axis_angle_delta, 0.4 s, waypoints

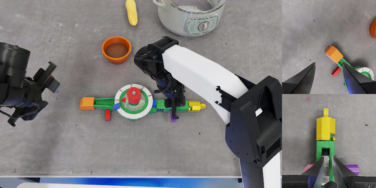R 320 -118 56, 0 -38 -92, -100 -1 1, 11. L 272 233 163, 41 -13 -90, 71 -58 40, 40. Camera 4 -1 706, 46 0 -89, 3 -100 2

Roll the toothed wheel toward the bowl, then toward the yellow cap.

right position: 0.2 -0.9 0.9; rotation: 0.74 -0.64 -0.22 0.7; gripper: 1.0
left gripper: 4.1
